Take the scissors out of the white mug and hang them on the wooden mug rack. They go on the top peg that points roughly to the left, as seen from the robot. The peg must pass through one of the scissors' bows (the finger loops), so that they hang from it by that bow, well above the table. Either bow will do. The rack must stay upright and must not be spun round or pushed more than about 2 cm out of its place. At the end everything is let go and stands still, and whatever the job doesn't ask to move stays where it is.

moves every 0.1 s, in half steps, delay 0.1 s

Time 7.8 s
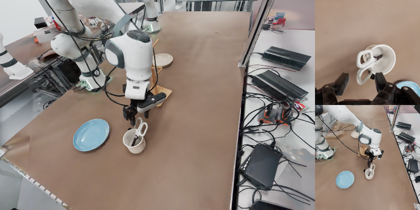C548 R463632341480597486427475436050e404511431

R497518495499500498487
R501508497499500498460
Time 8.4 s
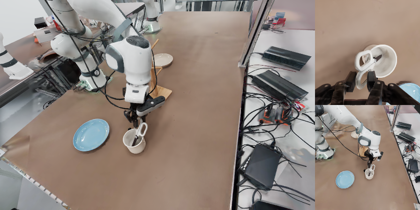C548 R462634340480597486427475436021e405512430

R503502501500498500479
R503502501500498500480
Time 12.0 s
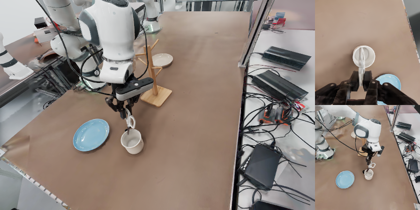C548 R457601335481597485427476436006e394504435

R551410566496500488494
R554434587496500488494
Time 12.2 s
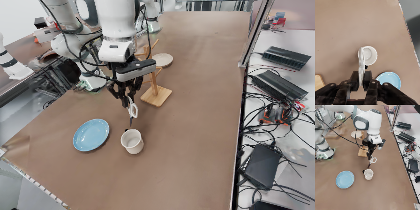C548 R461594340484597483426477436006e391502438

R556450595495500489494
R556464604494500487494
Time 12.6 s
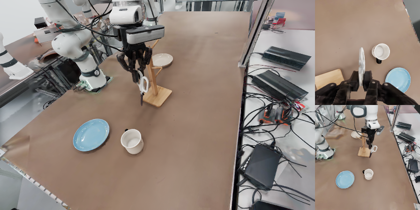C548 R474581362494598479424482438006e381498447

R555472607492500484494
R552476610494498483494
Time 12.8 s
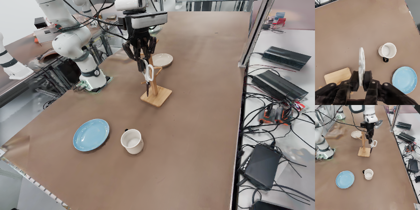C548 R478579371498597477423484438006e377496450

R550476611494500483494
R548478610492500484494
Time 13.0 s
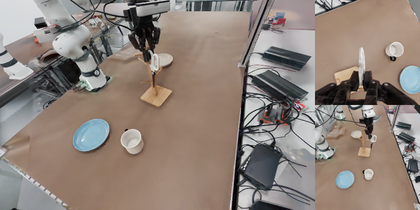C548 R485575385505597475422488438006e372495453

R547482613492500484494
R546484616492500484494
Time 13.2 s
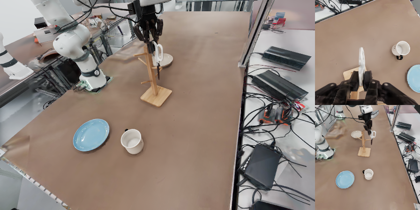C548 R489573397510595472422490439006e368495456

R545484614493500486494
R543486615493500486494
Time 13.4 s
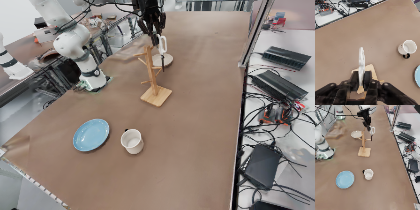C548 R494571409515594469421492439006e366495458

R542488617496500487494
R532496618496500487494
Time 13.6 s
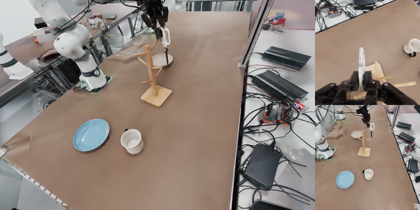C548 R498570421520592467421495439006e365495459

R526502621495500489494
R500522614496500491494
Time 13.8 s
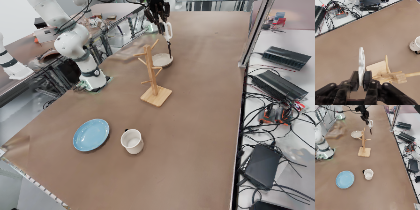C548 R501570434523591466421497439006e364495461

R480538608496500493494
R452552566
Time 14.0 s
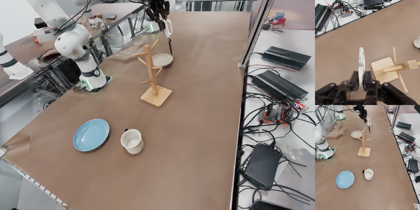C548 R500572443524590465421498439006e363495462

R440558536
R450548507
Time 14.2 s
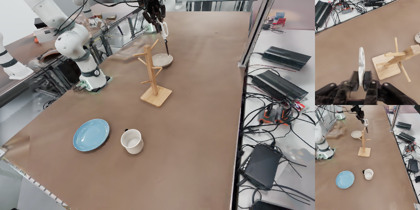C548 R492579449525590464420497439006e357495464

R466534503
R487512502
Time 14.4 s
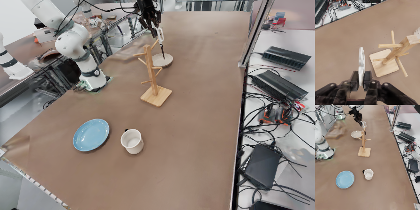C548 R488583449525590464421498439006e353496464

R497504504
R504498503
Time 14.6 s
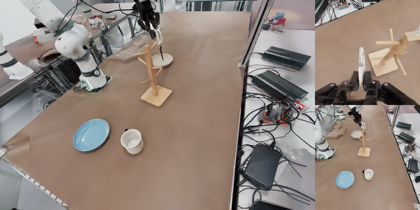C548 R487583449525590464421498439006e352496464

hold
hold
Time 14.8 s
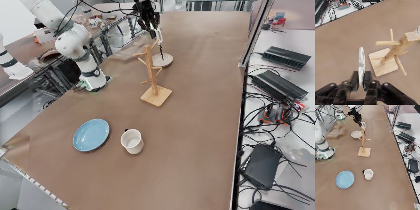C548 R488583449526590464421498439006e352496464

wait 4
R505502487494492492494
R507502474486484485494
R505504464481482480494
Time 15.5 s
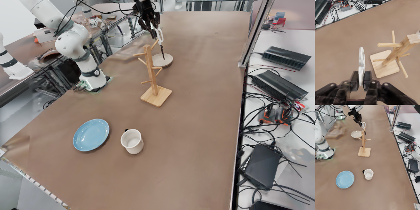C548 R489583447532586462424499435006e350496464

R502504468481482480494
R503504465483486484494
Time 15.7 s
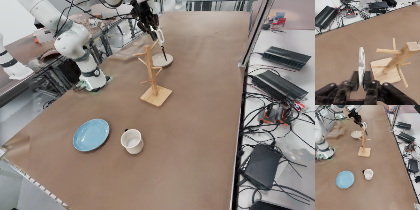C548 R489583444541581459429500430006e346497466

R497508459487488487494
R485510461494494492494
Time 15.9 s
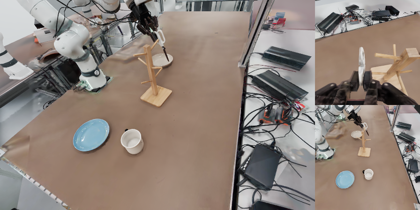C548 R489585440546577456432499427006e344497467

R476512465
R472516469
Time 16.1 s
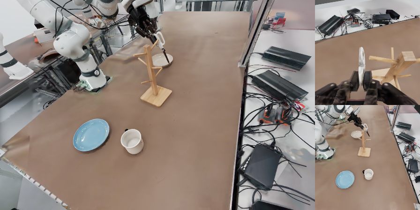C548 R487586436548577457432500426006e342498467

R477514471
R485512478
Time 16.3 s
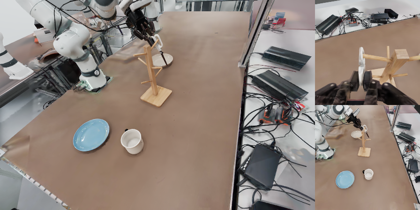C548 R484588434548576457432500426006e340499467

R489510483
R491510487
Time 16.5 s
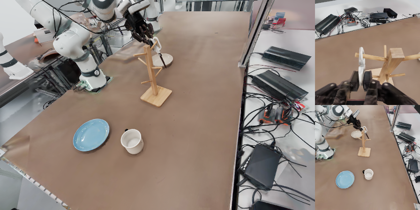C548 R483589432548576457433500426006e340499468

R492512484
R494510487
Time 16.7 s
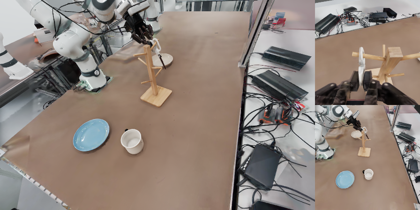C548 R482590431548577457433500426006e340499468

R496506491
R496508491
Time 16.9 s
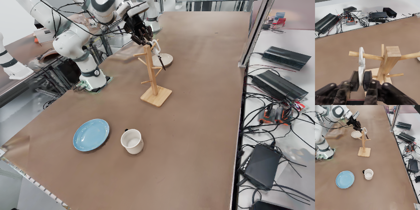C548 R482591430548576457433500426006e340499468

R497510490
R496512488
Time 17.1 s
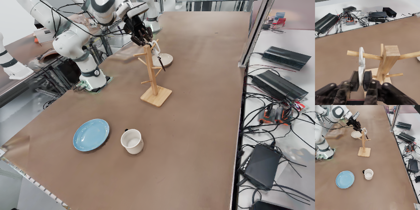C548 R482592430548576457433500426006e340499468

R499506494
R498504496
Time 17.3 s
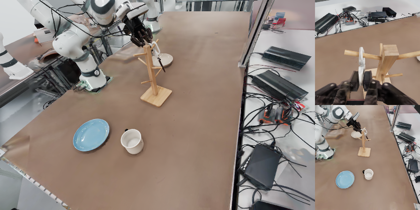C548 R481593429548576457433500426006e341499468

R499502498
hold
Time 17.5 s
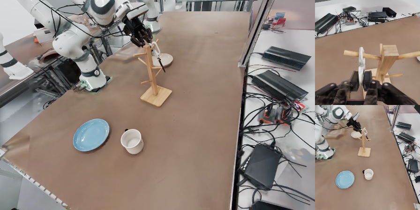C548 R481593429548576457433500426006e341499468

R499502498500500500522
R499502498500500500522
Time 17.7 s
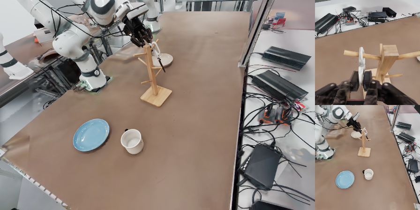C548 R481593429548576457433500426006e341499468

R499502498500500500521
R502500499500500500515
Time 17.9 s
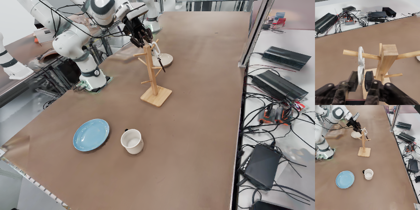C548 R481593428548576457433500426015e341499468

R502500499500500500509
hold
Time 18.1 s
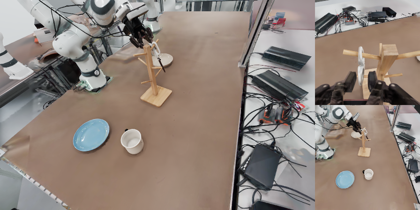C548 R481593428548576457433500426028e341499468

hold
hold
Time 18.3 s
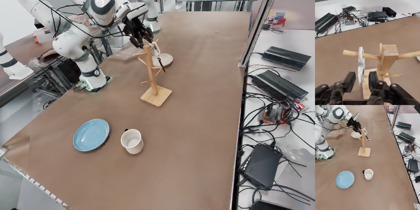C548 R481593428548576457433500426028e341499468

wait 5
R487476513500500500534
R471452528500500500534
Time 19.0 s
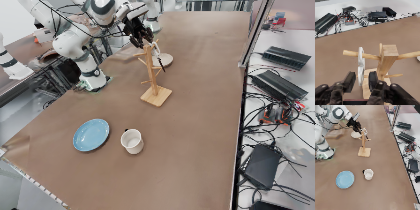C548 R481593428548576457433500426028e340499468

R458424536499500503533
R455418536501500502527
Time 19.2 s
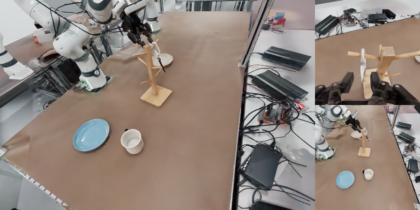C548 R477584432548576456433500426041e331502467

R469430527501500502520
R475444521501500502514
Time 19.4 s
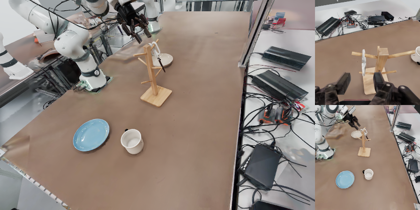C548 R474575435549575456433500426054e324506466

R486476512502500504508
R494492505
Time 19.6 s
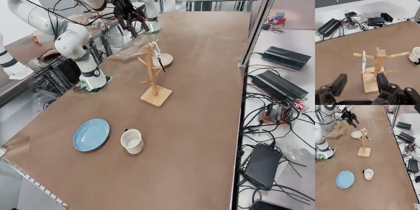C548 R473572436548576456432500426062e321507465

R498504501
R499504503
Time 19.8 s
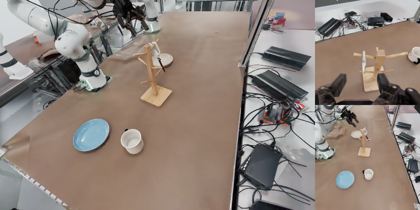C548 R472572436547576456432500426062e321507465

hold
hold
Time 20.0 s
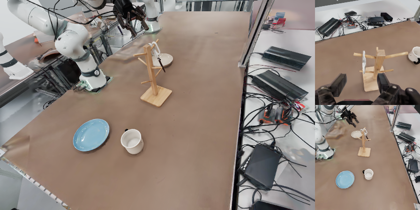C548 R473572436548576456432500426062e321507465

hold
hold
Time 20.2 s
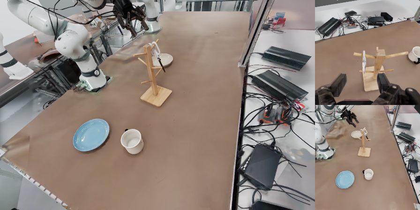C548 R472572436547576456433500426062e321507465

hold
hold
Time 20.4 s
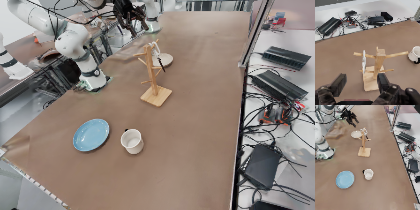C548 R472573436547577456433500426062e321507465

hold
hold
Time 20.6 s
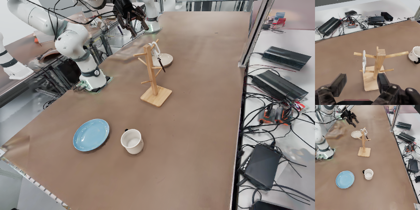C548 R472573437547577456433500426062e321507465

hold
hold
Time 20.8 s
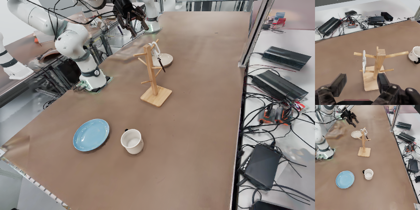C548 R472572437547577456433500426062e321507465

hold
hold
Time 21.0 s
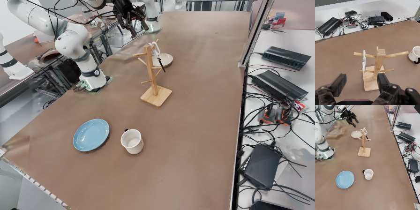C548 R472573437547577456433500426062e321507465

hold
hold
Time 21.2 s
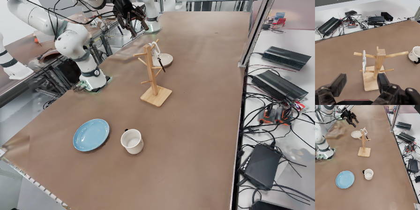C548 R472572437547577457433500426062e321507465

hold
hold
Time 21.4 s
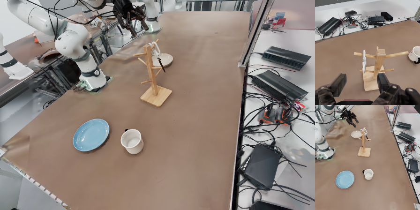C548 R472572437547577457433500426062e321507465

done
